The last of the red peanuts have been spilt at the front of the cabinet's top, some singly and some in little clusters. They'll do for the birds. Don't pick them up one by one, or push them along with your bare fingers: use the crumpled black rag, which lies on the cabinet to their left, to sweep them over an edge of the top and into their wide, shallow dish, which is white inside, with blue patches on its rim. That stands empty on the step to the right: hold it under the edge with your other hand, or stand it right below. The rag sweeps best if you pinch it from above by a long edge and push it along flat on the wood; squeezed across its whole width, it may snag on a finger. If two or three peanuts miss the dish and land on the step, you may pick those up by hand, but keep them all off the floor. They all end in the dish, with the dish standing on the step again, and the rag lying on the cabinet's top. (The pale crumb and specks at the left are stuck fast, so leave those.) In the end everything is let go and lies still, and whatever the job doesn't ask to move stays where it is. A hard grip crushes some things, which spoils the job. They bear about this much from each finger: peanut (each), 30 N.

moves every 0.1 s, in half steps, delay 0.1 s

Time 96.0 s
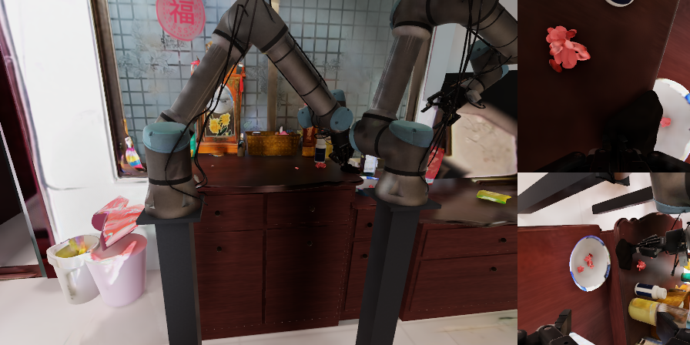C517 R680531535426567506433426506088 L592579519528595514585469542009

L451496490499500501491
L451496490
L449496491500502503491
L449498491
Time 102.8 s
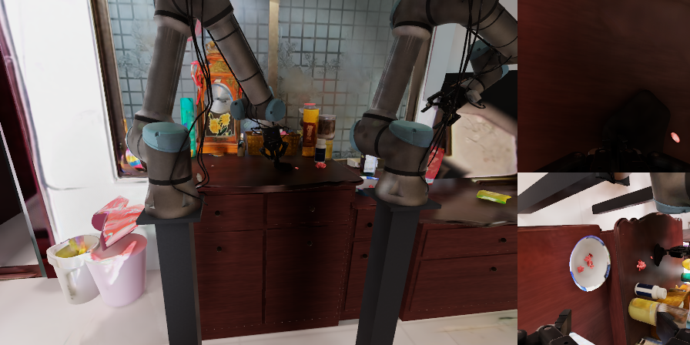C517 R680531535426567506433426506088 L521578527521598506594478525009

L496500507
L496500504
hold
hold
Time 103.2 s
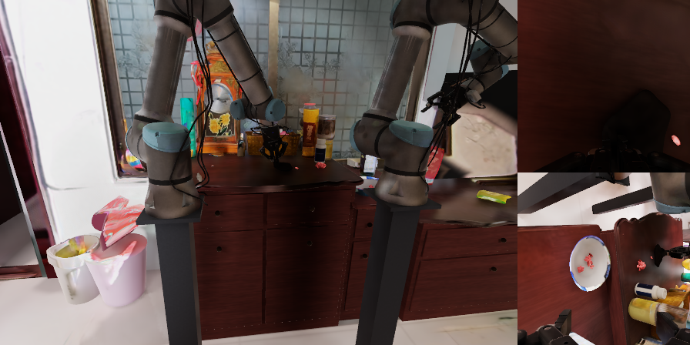C517 R680531535426567506433426506088 L521578528521597506594478525009

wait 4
L513502502
L524504502
L535506505500498500491
L541508505500496500491
L545506506
L548504506
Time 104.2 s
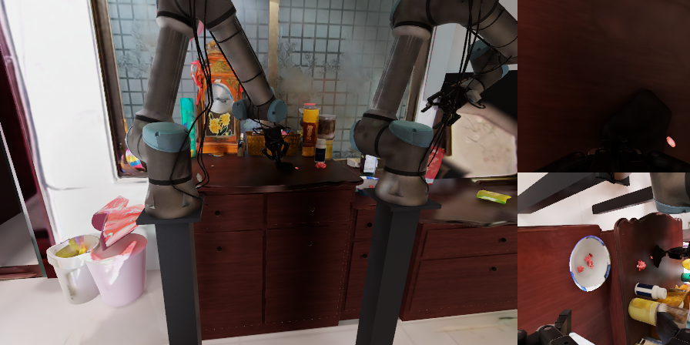C517 R680531535426567506433426506088 L525579528521598506594478526009

L549502508
L551502506
L551502506
L551500506
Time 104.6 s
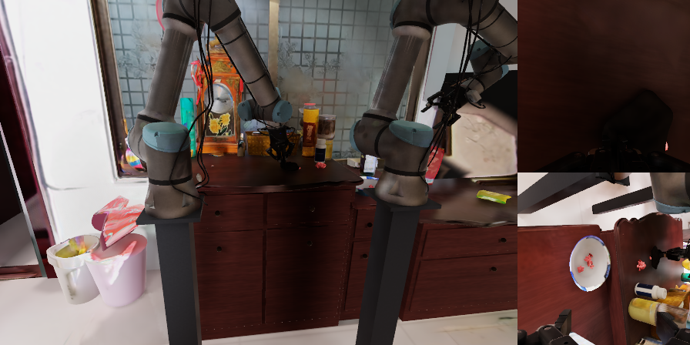C517 R680531535426567506433426506088 L530579529522597506594478527009

L551500506
L549500508
L551500509500504500491
L549500510500510500491
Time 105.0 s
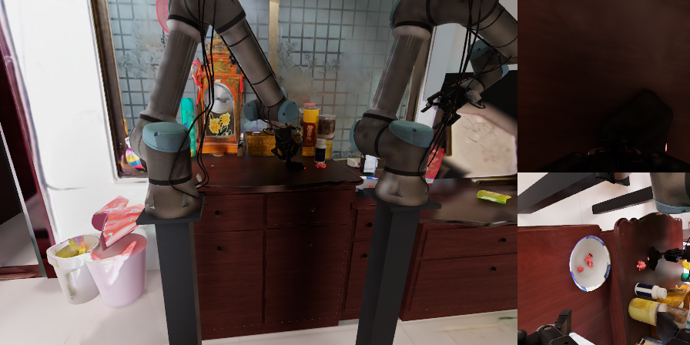C517 R680531535426567506433426506088 L537579530522597506594478526009

L551500512501514499491
L551500512501516499491
L551500512500518497491
L551500512500518497491
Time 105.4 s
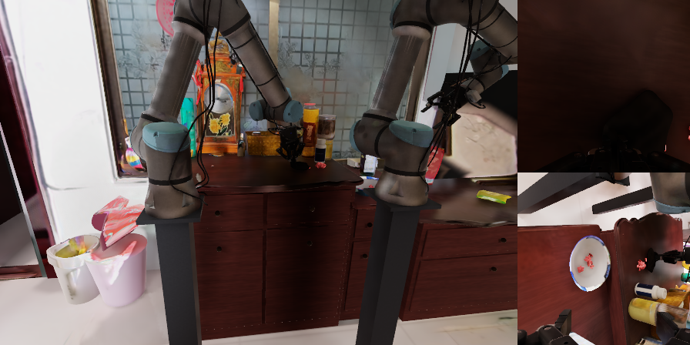C517 R680531535426567506433426506088 L542579532522597505595477521009

L551502512499518499491
L545502512500516500491
L545502509500518500491
L545500509501520499491
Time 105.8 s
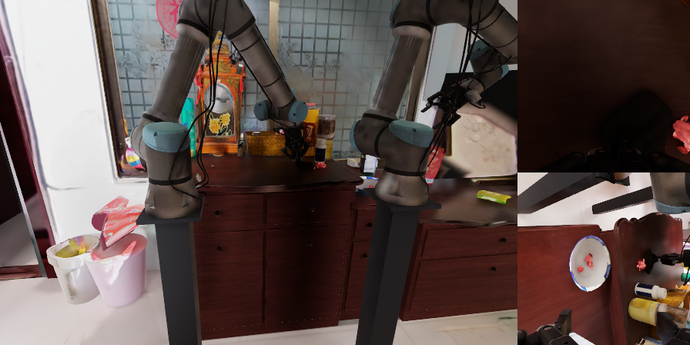C517 R680531535426567506433426506088 L547579533523597503596477515009

L549500508500520497491
L549500508500522497491
L551500506500522497491
L544500505500518497491
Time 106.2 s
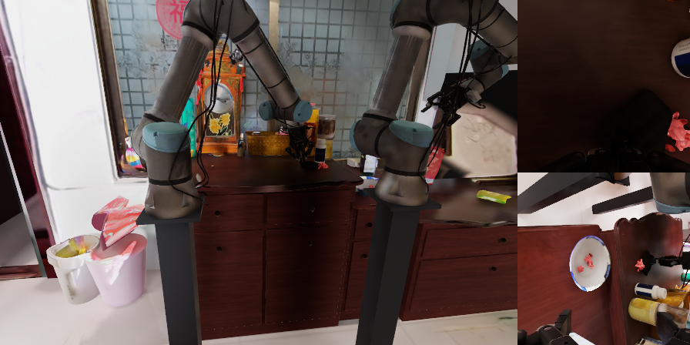C517 R680531535426567506433426506088 L553579535524597502597476506009

L544500502500516497491
L545500500500514497491
L548502498500514497491
L550502496500514497491
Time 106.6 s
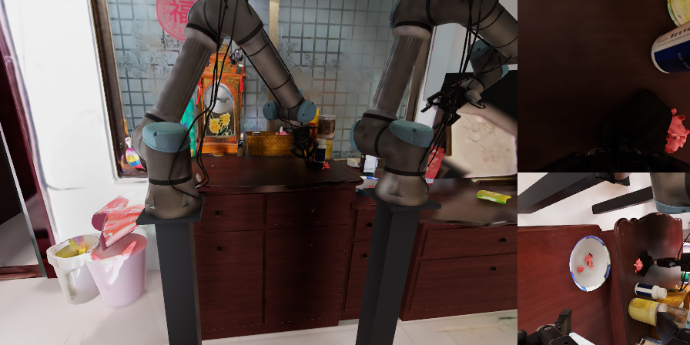C517 R680531535426567506433426506088 L558579535526597500597474500009

L551502495500514497491
L544500496500510497491
L544500493500508497491
L544500491
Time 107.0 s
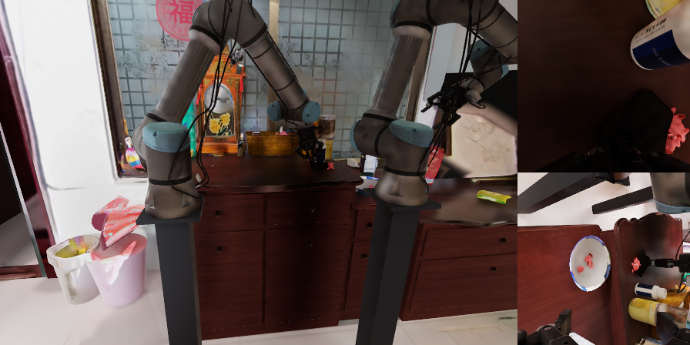C517 R680531535426567506433426506088 L563579535527596499596473495009

L547500488
L548500486499500499491
L550500485
L551502484500498497491
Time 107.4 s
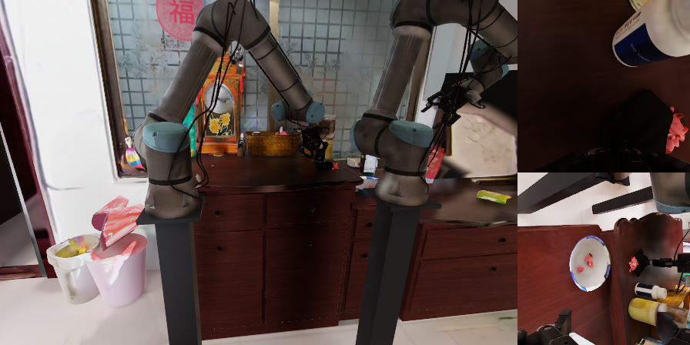C517 R680531535426567506433426506088 L568579534528596498596472495009

L541502485
L543502483500496497491
L543500483500492497491
L545500483500488497491
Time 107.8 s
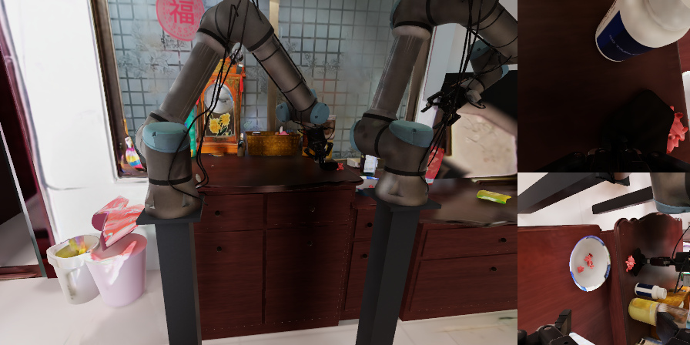C517 R680531535426567506433426506088 L573579532529596498596471496009

L547500482500486497491
L548500481500486497491
L548500481501486499491
L548500481501486499491
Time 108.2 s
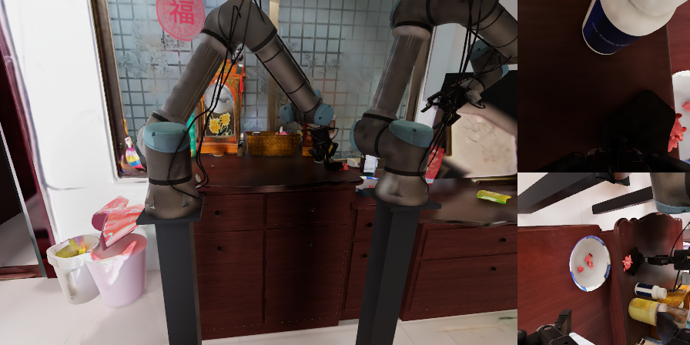C517 R680531535426567506433426506088 L579579530530595500595470501009

L548500481501486499491
L550500482500486497491
L551500484500486497491
L551500484500486497491
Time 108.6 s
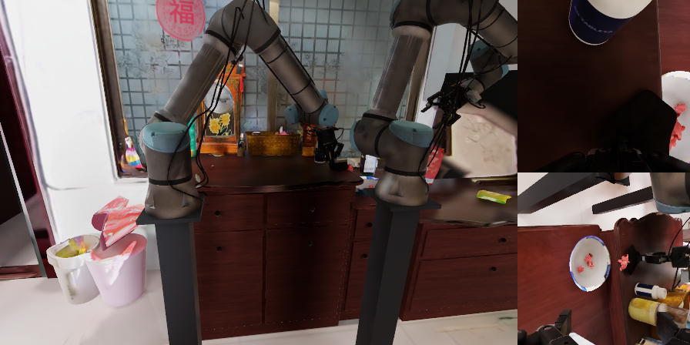C517 R680531535426567506433426506088 L584579528530595502595470507009

L552500485500486497491
L551500486500488497491
L550500488500488497491
L551500489501490499491
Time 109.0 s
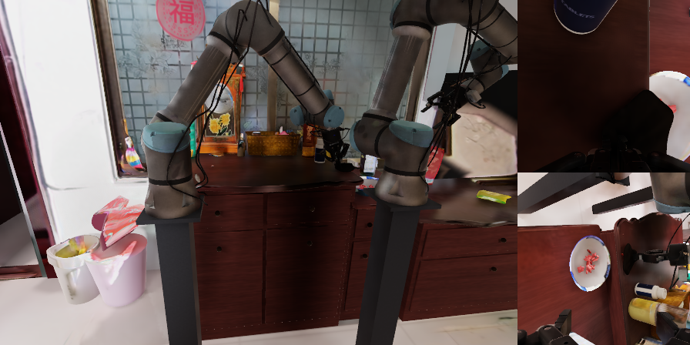C517 R680531535426567506433426506088 L590579526531595504594469512009

L551500492501492499491
L552500493501492499491
L552502493501492499491
L540502495
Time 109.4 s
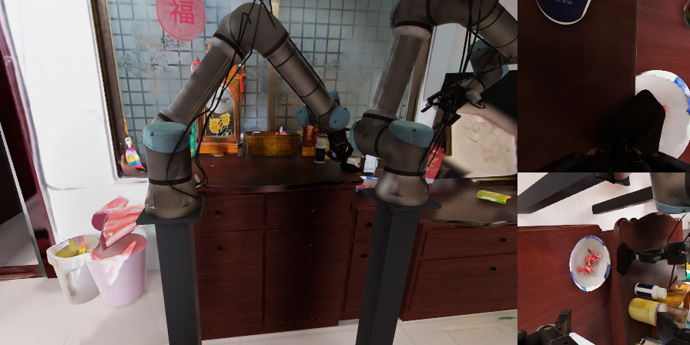C517 R680531535426567506433426506088 L596579526532595505593468516009

L516500496500498500491
L493498499500502500491
L475498500500506500491
L463496502499508501491
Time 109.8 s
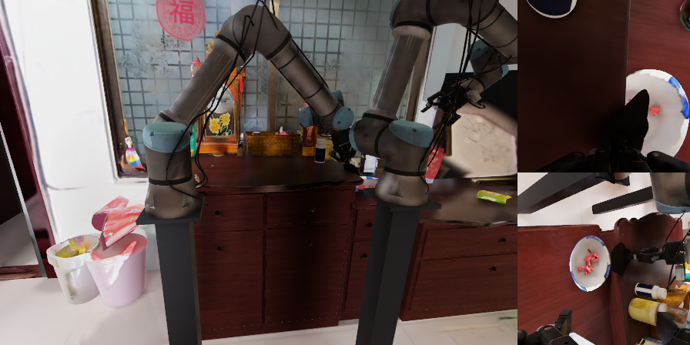C517 R680531535426567506433426506088 L597579525532595506593468516009

L456492504500508500491
L453492504499508501491
L459494504501506501491
L460494505501508501491
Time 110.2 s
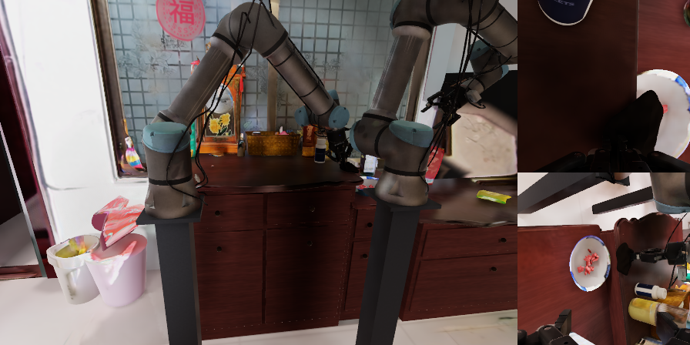C517 R680531535426567506433426506088 L592579526531595504594468513009

L460496508501510501491
L462496510500510503491
L462498510499512501491
L462498510499510501491
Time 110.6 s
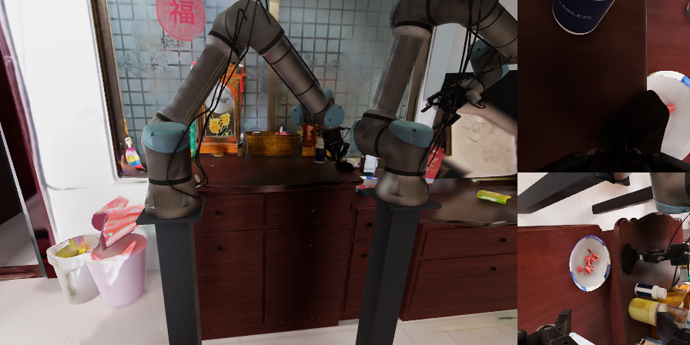C517 R680531535426567506433426506088 L587578527531595503595469509009

L466498508499510501491
L470498507500508503491
L474498508501508501491
L476498507501508501491
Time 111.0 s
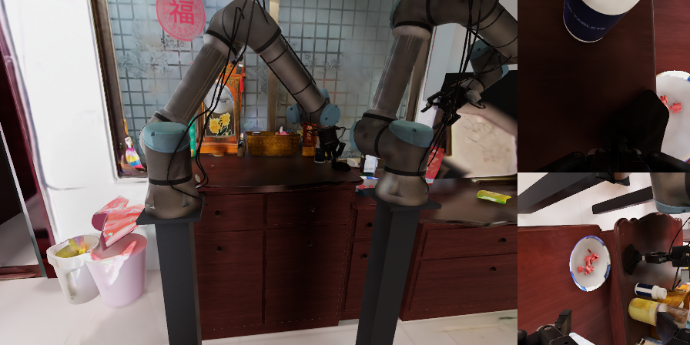C517 R680531535426567506433426506088 L584578528530595502595470506009

L479498507500508500491
L479498507500506500491
L482500507500506500491
L483500505
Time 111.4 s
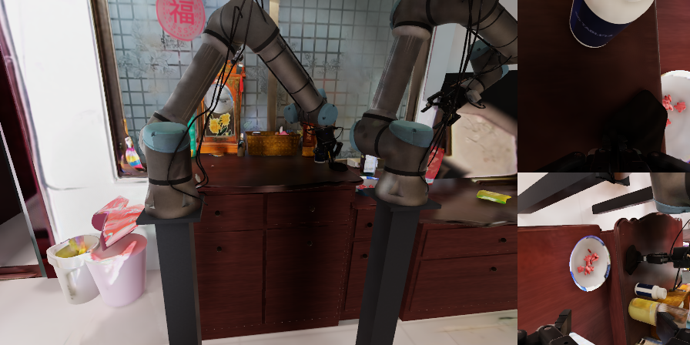C517 R680531535426567506433426506088 L581578529530595501595470503009

L486500506499506501491
L487498504
L487498504
L490496504501504501491
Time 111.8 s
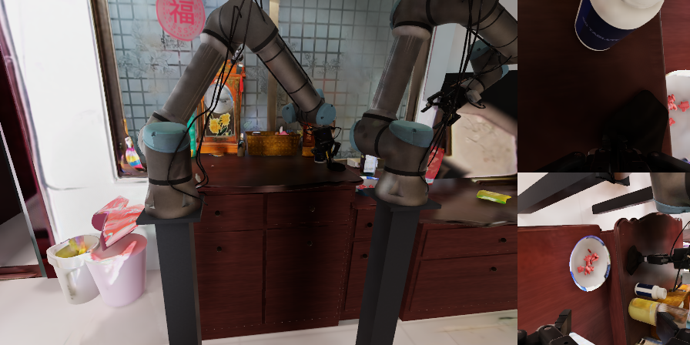C517 R680531535426567506433426506088 L579579530529596500596471501009

L490496504
L491496503
L491498503
L491500503500502500491
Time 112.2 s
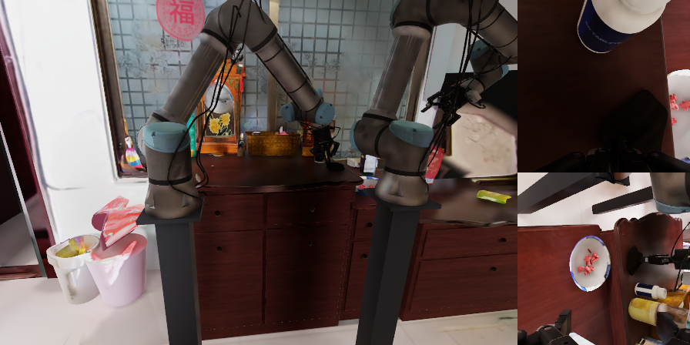C517 R680531535426567506433426506088 L578578530529596500596471500009

L491500503
L491498503500504500491
L491498503
L491498503
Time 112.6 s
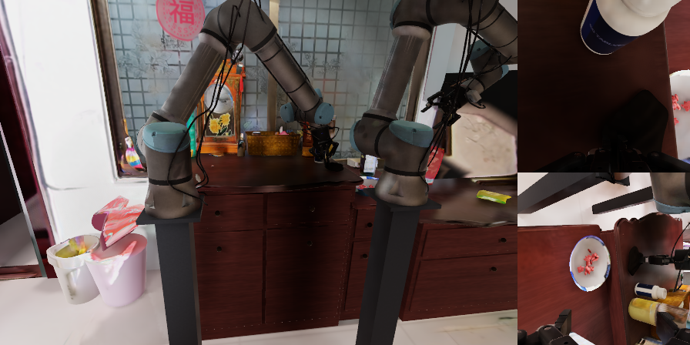C517 R680531535426567506433426506088 L577578531529596500596471499009

L491498503
L491498503500504500491
L494498503
L496498501
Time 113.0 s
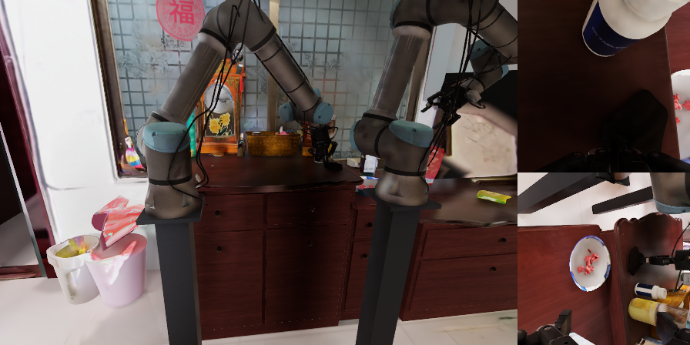C517 R680531535426567506433426506088 L576578531529596499596471498009

hold
hold
hold
hold
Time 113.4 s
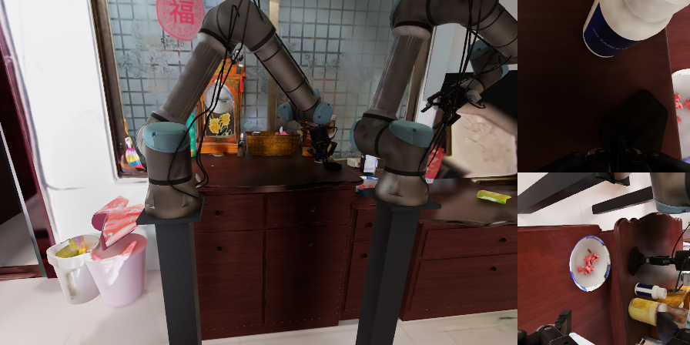C517 R680531535426567506433426506088 L576578531529596499596471497009

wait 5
L480476503
L460448508
L450448509
L448454512
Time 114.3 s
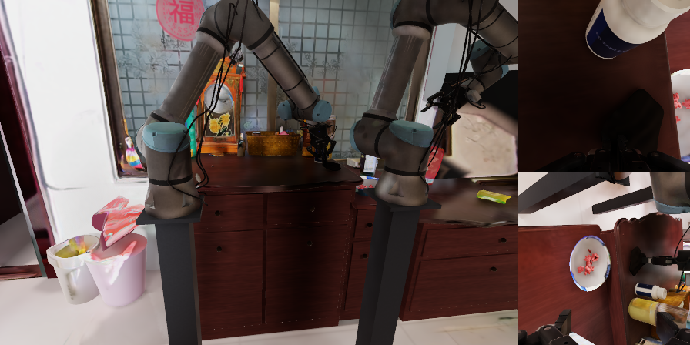C517 R680531535426567506433426506088 L573575532529596499596471497009

L448468512
L449478511
L452484511
L462488510
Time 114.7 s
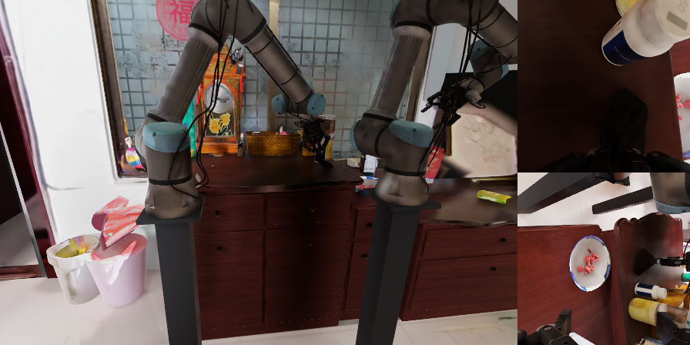C517 R680531535426567506433426506088 L566571533529596499596471497009

L483492503
L503496500
L516498496
L524500496
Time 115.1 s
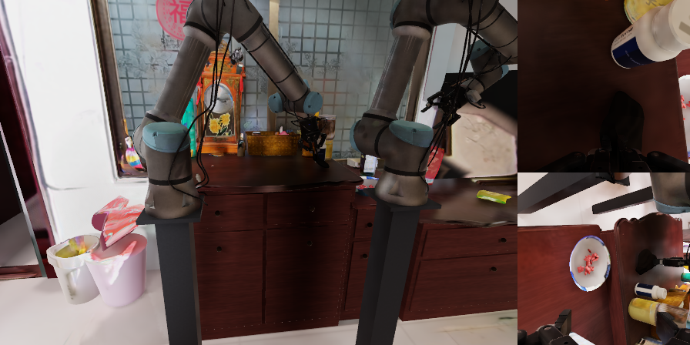C517 R680531535426567506433426506088 L565570533529596499596471497009

L528500495
L524502496
L524502496
L523502495
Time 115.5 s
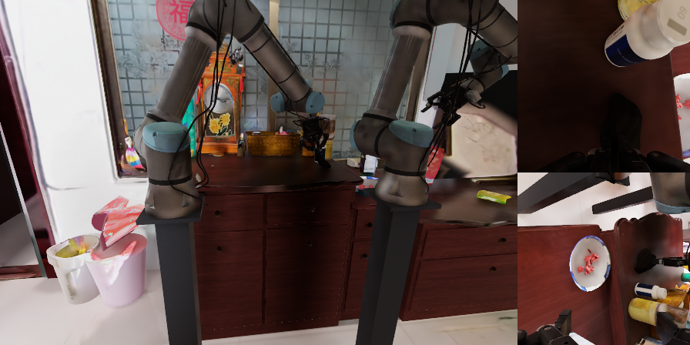C517 R680531535426567506433426506088 L568570533529596499596471497009

L521502496
L521502496
L520504497
L518504496
